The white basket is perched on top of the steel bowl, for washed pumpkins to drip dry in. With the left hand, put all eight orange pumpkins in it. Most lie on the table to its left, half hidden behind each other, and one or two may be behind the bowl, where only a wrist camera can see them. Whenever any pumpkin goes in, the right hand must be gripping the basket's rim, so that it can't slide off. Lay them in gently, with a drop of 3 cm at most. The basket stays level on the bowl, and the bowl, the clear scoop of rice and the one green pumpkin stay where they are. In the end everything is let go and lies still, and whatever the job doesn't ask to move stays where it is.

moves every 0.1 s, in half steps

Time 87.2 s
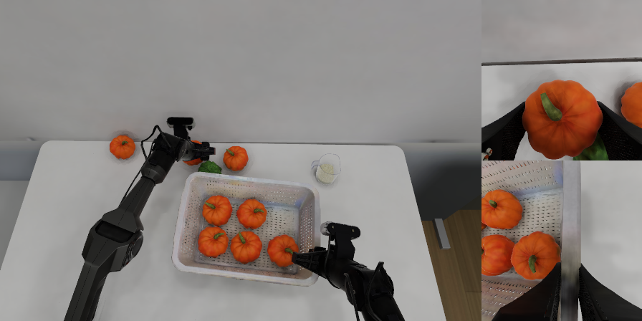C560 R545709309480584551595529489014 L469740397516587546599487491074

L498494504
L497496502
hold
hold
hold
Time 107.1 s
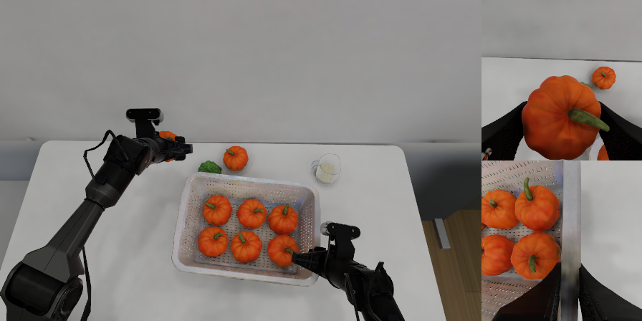C560 R545709309480584551595529489014 L459690370513581558599487495074

L552500457494500499490
L562502449
L549502462
L550504461496500501490
L554506458494500499490
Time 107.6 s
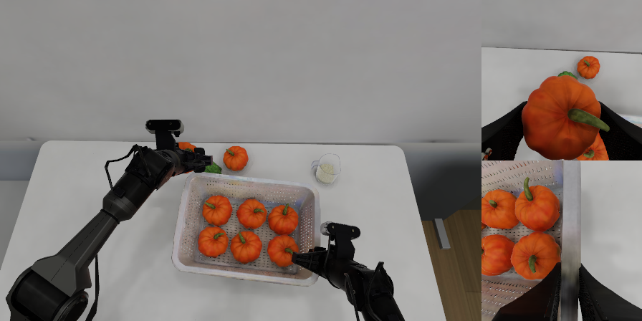C560 R545709309480584551595529489014 L471690361514582556599486495074

L563506451
L549504462
L549506462497500500490
L552508459
L562510452496500498490
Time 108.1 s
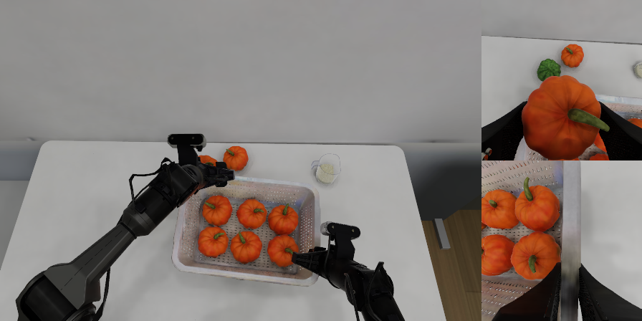C560 R545709309480584551595529489014 L484690352516582555599484494074

L550510463
L548516465
L554520463496500501490
L565524460
L552522469
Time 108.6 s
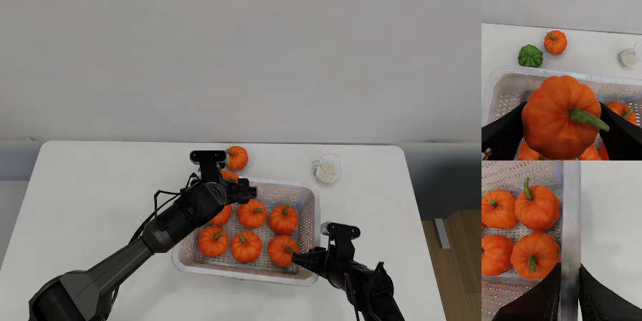C560 R545709309480584551595529489014 L496692343519582553598482493074

L552526469
L554530465497498502490
L565534460497500500490
L551530468
L550536471
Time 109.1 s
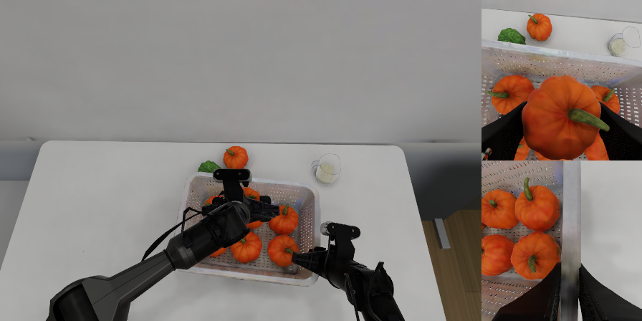C560 R545709309480584551595529489014 L507696334520583552598481493074

L550538473
L551538472498500501490
L545536474
L529526486
L520526493
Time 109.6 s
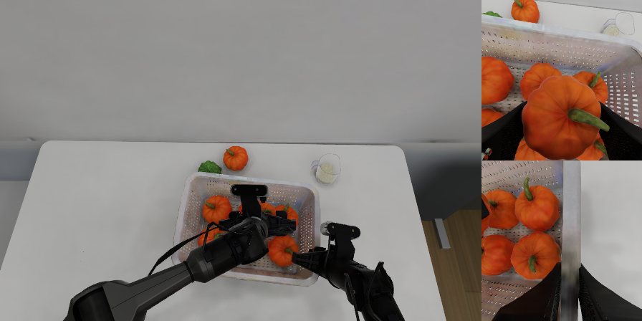C560 R545709309480584551595529489014 L516702328520583551598481492074

L516528495
L516530498
L518530497
L516530498
L513528498
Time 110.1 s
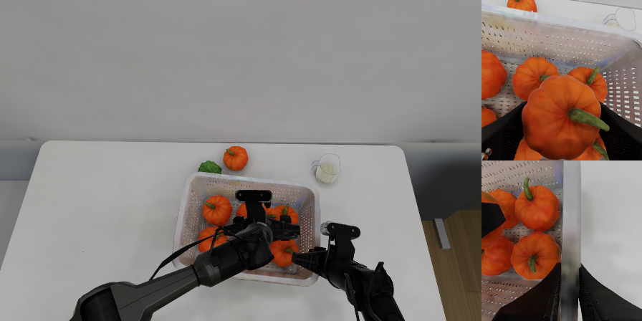C560 R545709309480584551595529489014 L518705327520583552598481493074

L513528498
L510530497498500504490
L509528498
L506524501
L504516502
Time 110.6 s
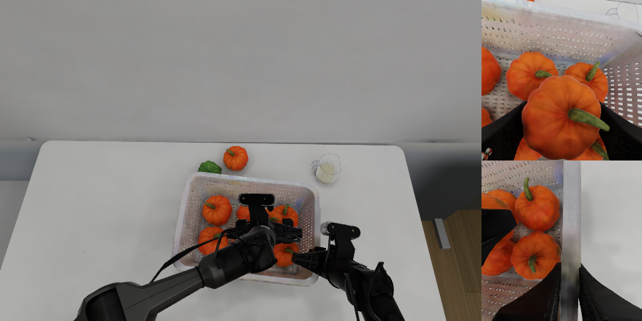C560 R545709309480584551595529489014 L519708326519584551598482493074

L504512502
L504512502
L504512502
L504510502
L504504502
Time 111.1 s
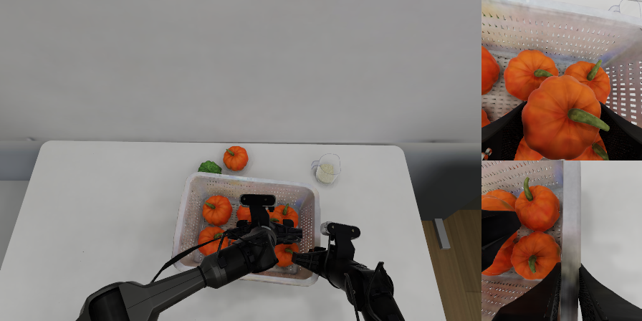C560 R545709309480584551595529489014 L520709326519584551598482493074

L501500502
hold
L498500501500500500514
L498500501500500500511
L498500501500500500508
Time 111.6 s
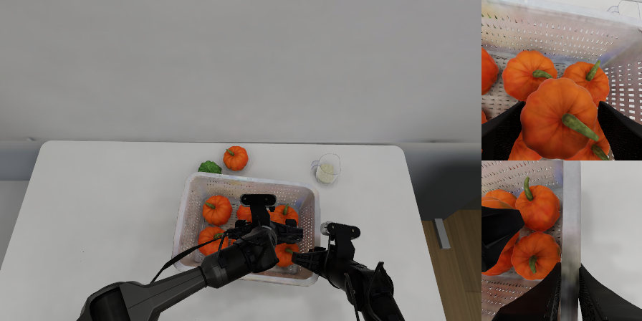C560 R545709309480584551595529489014 L520709326519584551598482493084

hold
hold
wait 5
L496472508502504499500
L493442518504506495500
L487402522505512494500
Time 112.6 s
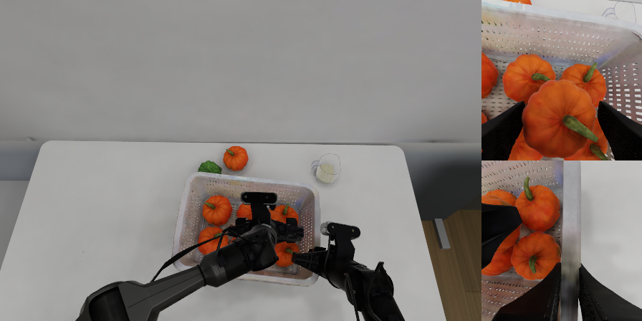C560 R545709309480584551595529489014 L520706328521583551598482490084

L478370524507516490500
L467358526508520491511
L460360530508524491511
L448376543510526493510
L439388555509526496506
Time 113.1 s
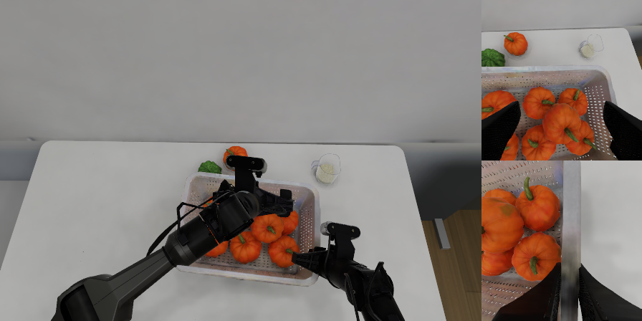C560 R545709309480584551595529489014 L514680336534578552594476475098

L440420564510524497500
L446450565509522498500
L451468565507522500500
L472478543506516498500
L477492547506516498500
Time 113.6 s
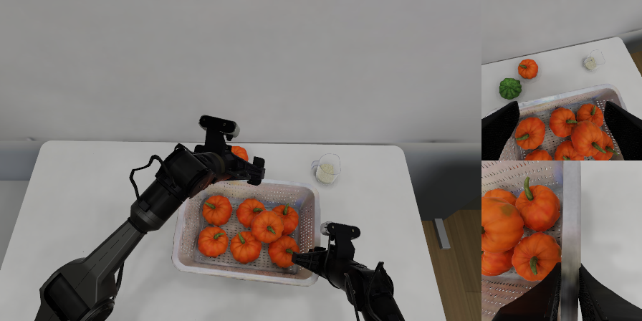C560 R545709309480584551595529489014 L502671350540575552590478462099

L477510557506518498500
L475514568508522497500
L480510554506516498500
L483516555508516497500
L484522559508518497500
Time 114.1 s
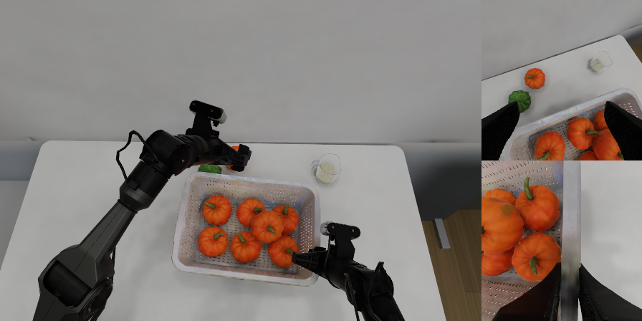C560 R545709309480584551595529489014 L497675361546574549585479451099

L484528566510522497500
L486522552508514497500
L488528551508516497500
L489532555509518496500
L491540562512522496500
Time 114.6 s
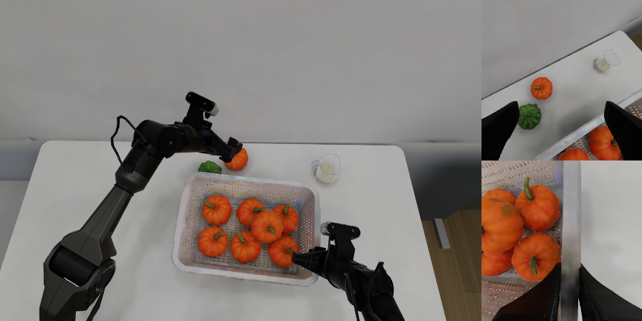C560 R545709309480584551595529489014 L493683372552572546578481441099

L491530549509514496500
L492534546509514496500
L496538548512516496500
L496548555514520495500
L495536544509514496500
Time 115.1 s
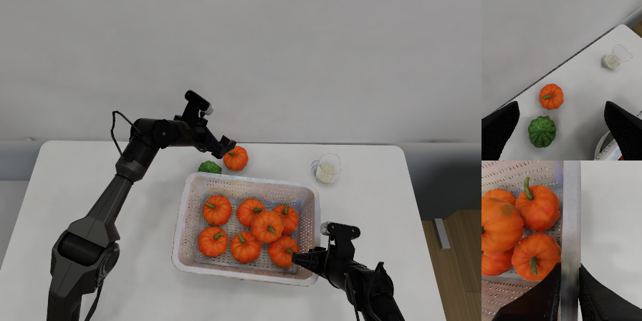C560 R545709309480584551595529489014 L490694382558569544571485431099

L497542540509514496500
L501548539512516496500
L504558542514518495500
L502544533509512496500
L506548525509512496500
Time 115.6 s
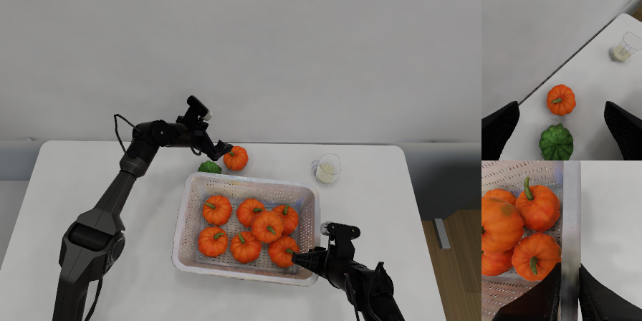C560 R545709309480584551595529489014 L490707388562567540563488423099

L511552519510512497500
L514558519512514496500
L511554515508510497500
L509552506504508499500
L509544498503506498500
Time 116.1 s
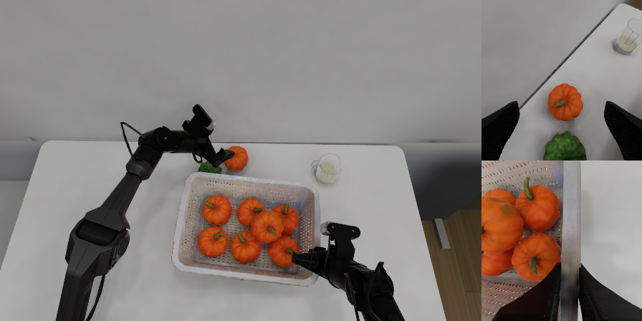C560 R545709309480584551595529489014 L492717390566565539556493418099

L511538495503506498500
L512532493503504498500
L511526495
L509522496503502498500
L512516496
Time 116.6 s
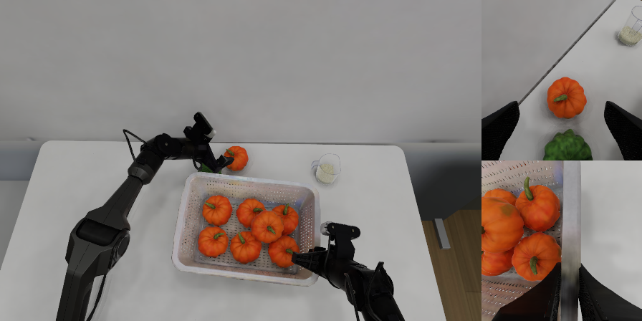C560 R545709309480584551595529489014 L492724390566564539555495417099

L515516494502504499500
L515514494
L514518492500504497500
L512516493
L511510495
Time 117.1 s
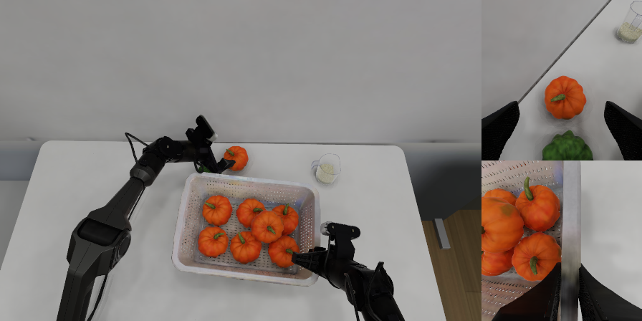C560 R545709309480584551595529489014 L493726389567563539553496415099

L509506496
L509504496
L509504496
L509504496
L506504495
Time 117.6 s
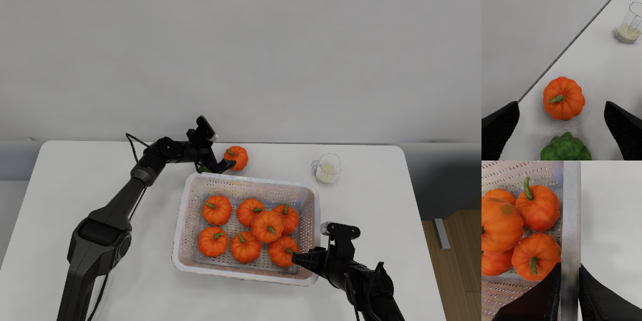C560 R545709309480584551595529489014 L494726389567563539553496415099

L505504496
hold
hold
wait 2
L513524511
L525548521
